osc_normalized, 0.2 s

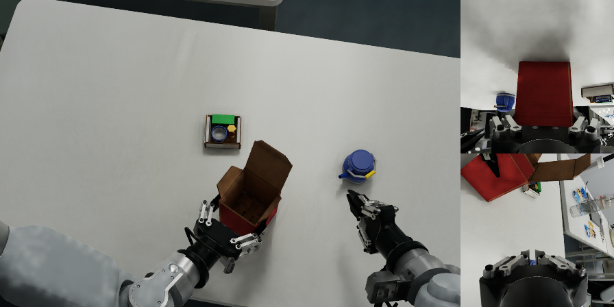R 493 -234 111, 74 38 -55, 61 -6 79, 9. L 475 -58 74, 77 -49 -41, 53 85 -1, 79. Camera 104 -50 1204, 38 3 -92, 7 -100 0

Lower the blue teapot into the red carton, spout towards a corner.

[0.044, -0.110, -0.061, -0.105, -0.178, 0.068, 0.77, 0.000, 0.000, 0.000, 0.000, 0.000, 0.000, -0.61]
